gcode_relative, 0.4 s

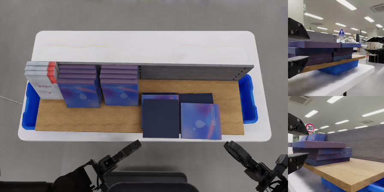R 238 -325 159, 71 70 1, 1 0 -100, 38. L 234 33 152, 57 -82 -2, -2 1 -100, 37. Camera 165 3 1002, 30 1 -95, 2 -100 0

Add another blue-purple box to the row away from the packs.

T1 G91 G1 X0.0 Y0.0 Z0.0 A0.0 B0.0 C0.0 S37.9
T2 G91 G1 X15.3 Y-28.1 Z1.1 A-0.2 B-0.1 C-0.1 S38.0
